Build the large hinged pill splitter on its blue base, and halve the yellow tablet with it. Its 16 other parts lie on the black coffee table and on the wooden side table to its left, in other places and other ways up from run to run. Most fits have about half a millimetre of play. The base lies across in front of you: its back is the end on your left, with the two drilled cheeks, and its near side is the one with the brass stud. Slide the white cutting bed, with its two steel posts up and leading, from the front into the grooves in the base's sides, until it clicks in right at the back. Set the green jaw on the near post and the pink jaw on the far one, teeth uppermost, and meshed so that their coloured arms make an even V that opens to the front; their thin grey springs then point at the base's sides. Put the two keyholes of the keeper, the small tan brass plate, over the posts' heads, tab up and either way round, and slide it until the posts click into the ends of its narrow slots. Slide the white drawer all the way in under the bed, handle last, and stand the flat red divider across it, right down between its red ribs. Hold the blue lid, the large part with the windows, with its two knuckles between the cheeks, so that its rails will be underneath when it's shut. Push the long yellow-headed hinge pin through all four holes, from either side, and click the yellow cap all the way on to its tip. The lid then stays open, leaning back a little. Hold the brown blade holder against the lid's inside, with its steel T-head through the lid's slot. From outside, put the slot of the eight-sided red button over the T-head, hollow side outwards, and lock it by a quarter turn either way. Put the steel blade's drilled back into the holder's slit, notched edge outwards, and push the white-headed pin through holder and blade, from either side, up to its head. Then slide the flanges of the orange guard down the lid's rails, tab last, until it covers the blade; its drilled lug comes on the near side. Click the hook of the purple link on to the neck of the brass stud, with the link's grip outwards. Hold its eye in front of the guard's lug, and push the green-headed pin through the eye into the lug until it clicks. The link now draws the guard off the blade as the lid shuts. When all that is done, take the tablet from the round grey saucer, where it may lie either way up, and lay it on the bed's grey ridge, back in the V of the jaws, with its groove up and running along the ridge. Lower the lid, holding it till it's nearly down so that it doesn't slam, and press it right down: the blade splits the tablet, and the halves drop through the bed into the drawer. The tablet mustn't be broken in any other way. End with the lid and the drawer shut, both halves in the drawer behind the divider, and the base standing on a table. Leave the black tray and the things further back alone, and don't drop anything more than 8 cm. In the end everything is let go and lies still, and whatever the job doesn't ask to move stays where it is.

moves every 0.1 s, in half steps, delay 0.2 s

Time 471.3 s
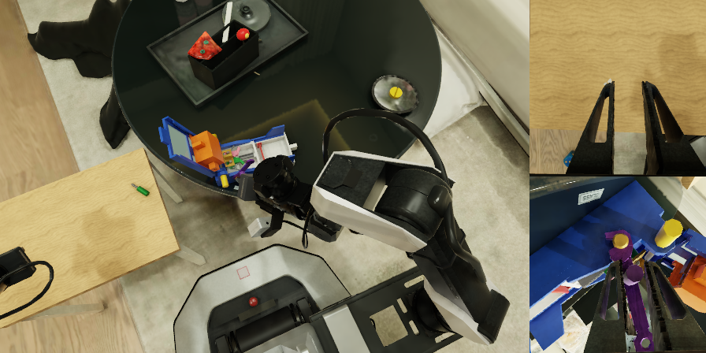C570 R488669311438560549424439478014 L389650267474581552589500545022

R488504497505504498500
R491506496511506496500
R492504494514508493500
R492504492516508494500
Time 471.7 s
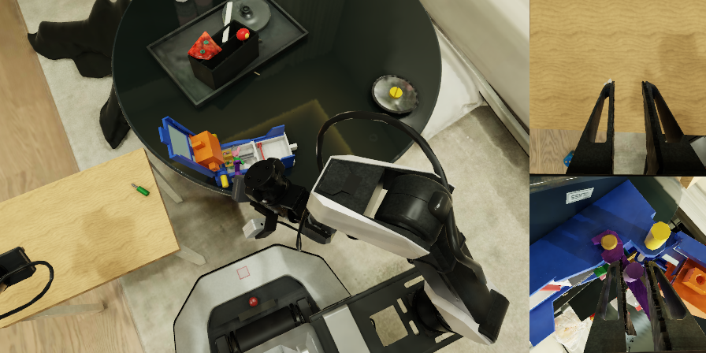C570 R486668311440560553422442478014 L389650267474581552589500545022

R492502494517508497500
R495504496510504498500
R498508495
R503504499
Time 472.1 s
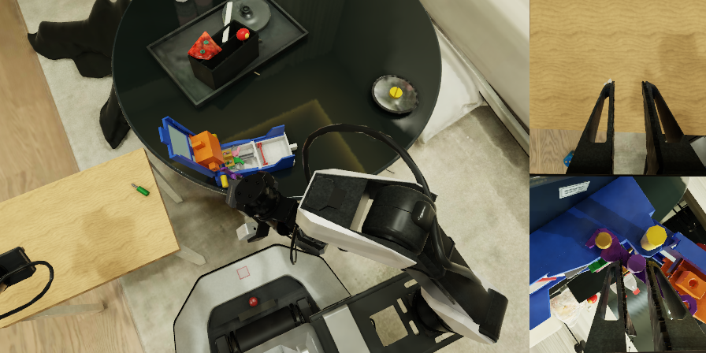C570 R485668311445555563419446477014 L389650267474581552589500545022

R504504502
R504504502
R502504501
R502504501
hold
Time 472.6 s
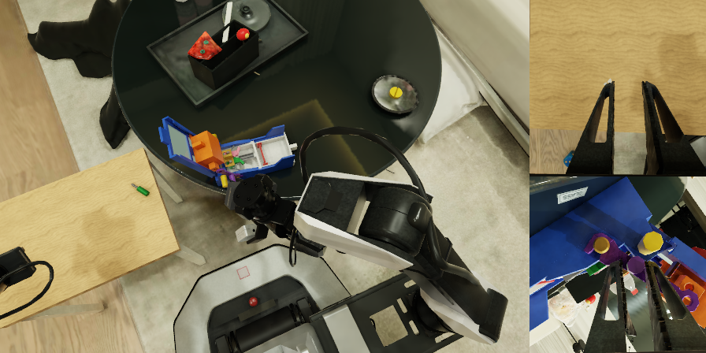C570 R484668310445555563419446476014 L389650267474581552589500545022

hold
R508492492
R515482485
R520478480
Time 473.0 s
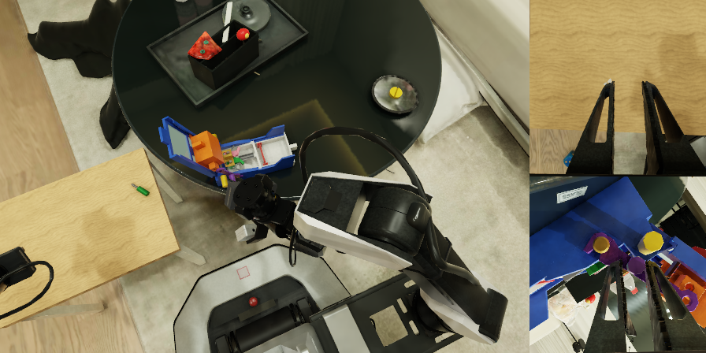C570 R484668310445555563419446476014 L389650267474581552589500545022

R518478479
R513478480
R513478480
R508484486
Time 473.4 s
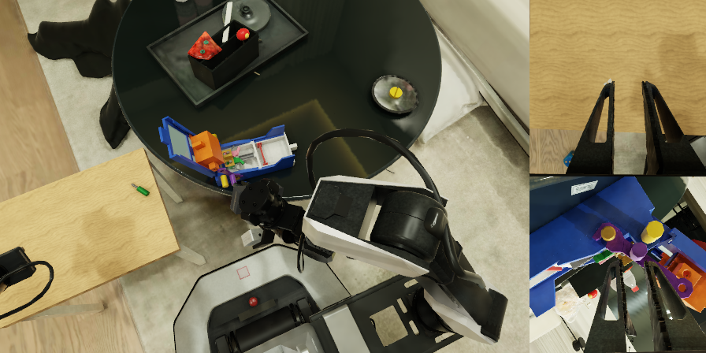C570 R488666307446556563418448476014 L389650267474581552589500545022

R502490495
R501494498
R499494497
R498494499
